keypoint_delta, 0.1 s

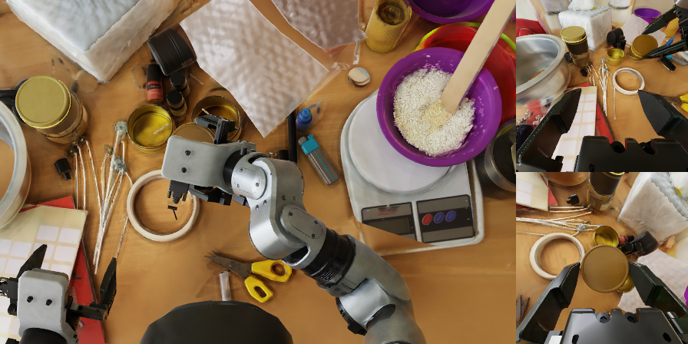R -82 869 213, -58 71 40, 25 -31 92, 69. L -219 844 70, 17 48 86, 98 1 -20, 81. Camera 954, 0 98 21, 100 0 0

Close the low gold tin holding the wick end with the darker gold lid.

R468510518511492522478516448 L500500500505500499496500501
